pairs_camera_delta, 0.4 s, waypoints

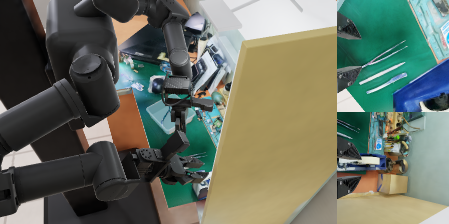R 106 186 871, 75 17 64, 36 70 -61, 33. L 51 113 1114, 7 83 55, -23 55 -81, 54. Camera 988, -1 -66 -75

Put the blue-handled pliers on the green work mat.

R: position x=+0 y=+0 z=+0 grip=-1 | L: position x=-6 y=-76 z=+62 rotation rx=+9.5 ry=+18.2 rz=+15.8 grip=+11
